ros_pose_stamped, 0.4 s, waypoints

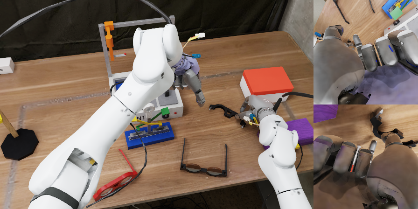R 574 -340 23, 25 18 -95, -61 79 -1, 18, tips -60 -147 228, -56 -171 228, -30 -142 132, -9 -144 128, 10 -152 121. L 499 -131 242, -55 -9 -83, 83 -14 -54, 26, tips -55 154 215, -54 190 216, -25 158 120, -4 160 116, 15 165 107. Camera 37 98 885, 59 -13 -79, -22 -98 0
right_pose: {position: {x: 0.5743, y: -0.3400, z: 0.0227}, orientation: {x: -0.319, y: 0.935, z: 0.044, w: 0.150}}
right_gripper: {position: 0.0177}
right_thumb: {thumb_x: -0.0600, thumb_y: -0.1465, thumb_z: 0.2284}
right_index: {index_x: -0.0564, index_y: -0.1712, index_z: 0.2285}
right_middle: {middle_x: -0.0301, middle_y: -0.1420, middle_z: 0.1320}
right_ring: {ring_x: -0.0094, ring_y: -0.1445, ring_z: 0.1283}
right_little: {little_x: 0.0098, little_y: -0.1516, little_z: 0.1206}
left_pose: {position: {x: 0.4993, y: -0.1307, z: 0.2420}, orientation: {x: -0.713, y: -0.638, z: 0.247, w: 0.155}}
left_gripper: {position: 0.0263}
left_thumb: {thumb_x: -0.0553, thumb_y: 0.1542, thumb_z: 0.2149}
left_index: {index_x: -0.0538, index_y: 0.1897, index_z: 0.2161}
left_middle: {middle_x: -0.0245, middle_y: 0.1576, middle_z: 0.1198}
left_ring: {ring_x: -0.0036, ring_y: 0.1596, ring_z: 0.1160}
left_little: {little_x: 0.0154, little_y: 0.1654, little_z: 0.1074}

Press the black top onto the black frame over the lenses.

right_pose: {position: {x: 0.5800, y: -0.3353, z: 0.0027}, orientation: {x: -0.323, y: 0.933, z: 0.049, w: 0.150}}
right_gripper: {position: 0.0000}
right_thumb: {thumb_x: -0.0564, thumb_y: -0.1530, thumb_z: 0.2254}
right_index: {index_x: -0.0545, index_y: -0.1664, index_z: 0.2264}
left_gripper: {position: 0.0292}
left_thumb: {thumb_x: -0.0550, thumb_y: 0.1547, thumb_z: 0.2147}
left_index: {index_x: -0.0535, index_y: 0.1889, index_z: 0.2159}
